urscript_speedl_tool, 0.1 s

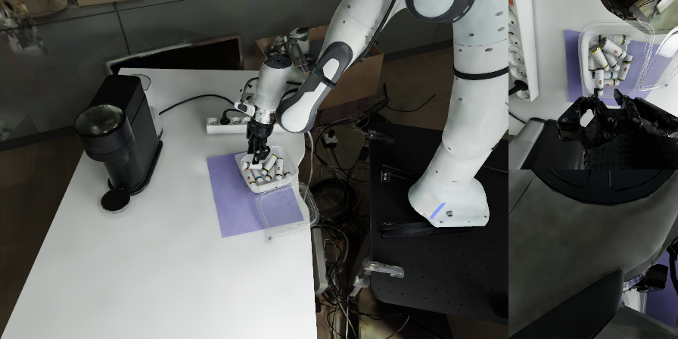R -4 909 821, -19 98 -7, 33 0 -94, 44. Camera 1014, 0 77 64, 100 0 0

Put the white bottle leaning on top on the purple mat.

speedl(in_tool([0.005, -0.029, 0.005, 0.00, 0.00, 0.00]), a=5)
rq_move(126)
